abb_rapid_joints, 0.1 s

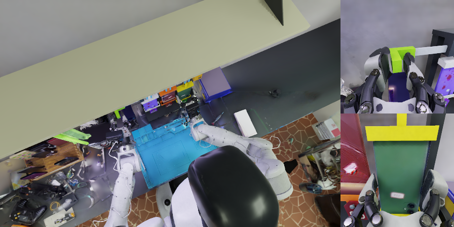R joints -64 -60 36 -89 -47 44 -34, 537 -152 177, 95 0 31, 0 -100 0, 88. L joints -101 50 114 -118 56 24 5, 518 208 324, 95 -19 26, -20 -98 -1, 23. Camera 190 89 1228, 24 -11 -96, -41 -91 0
T_ROB_R: MoveAbsJ [-64.0,-60.5,36.0,-88.9,-46.8,43.8,-34.3], vmax, fine, tool0;
T_ROB_R: g_MoveTo 88.5;
T_ROB_L: MoveAbsJ [-101.2,50.2,114.2,-117.8,55.6,24.5,5.4], vmax, fine, tool0;
T_ROB_L: g_MoveTo 22.5;

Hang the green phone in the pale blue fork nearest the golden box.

T_ROB_R: MoveAbsJ [-63.5,-60.8,36.2,-88.2,-46.8,43.6,-34.5], vmax, fine, tool0;
T_ROB_R: g_MoveTo 66.6;
T_ROB_L: g_MoveTo 20.7;
